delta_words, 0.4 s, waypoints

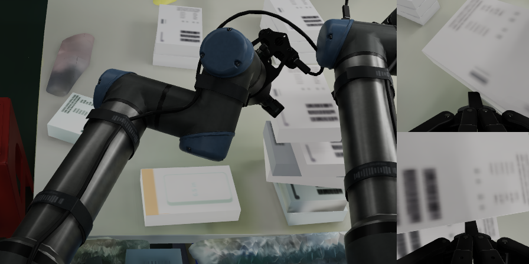R 357 673 843, -25 93 25, 4 -25 97, 0. L 206 688 826, 38 74 56, 69 18 -70, 0. Camera 924, 8 69 72, 99 -11 0

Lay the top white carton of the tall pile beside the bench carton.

R left 30 away 15 cw 1 L left 20 up 5 away 10 cw 1 close 1
